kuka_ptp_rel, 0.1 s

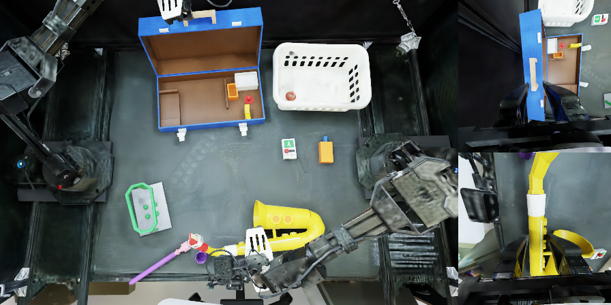R joints 32 29 -4 -12 64 31, -223 -58 39, 16 11 -98, 98 13 17, 37. L joints 46 18 -29 -8 81 42, 353 101 273, 15 -33 -93, -99 -8 -13, 29. Camera -136 -5 860, 22 2 -98, -1 -100 -2

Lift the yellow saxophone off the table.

R: PTP_REL {A1 0.03, A2 0.16, A3 -0.13, A4 -0.06, A5 0.43, A6 -0.02}
R: GRIP(0.0)
L: GRIP(29.9)
